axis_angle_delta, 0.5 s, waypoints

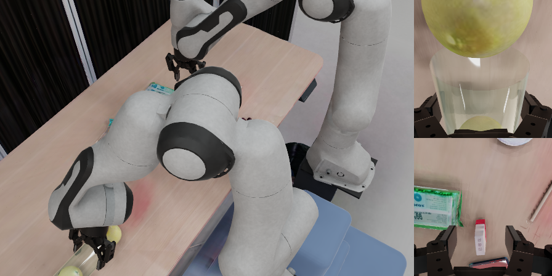R 539 -196 135, 2 3 -100, -96 -26 -2, 50. L 416 449 46, -3 50 -87, -100 -4 1, 72. Camera -83 614 1135, 33 -50 -80, -84 -55 0

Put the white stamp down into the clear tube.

right position: -0.7 4.2 -2.0; rotation: -0.45 0.20 0.87 4.3; gripper: 5.0
left position: -0.1 -0.1 0.1; rotation: 0.98 -0.18 -0.03 1.4; gripper: 3.2
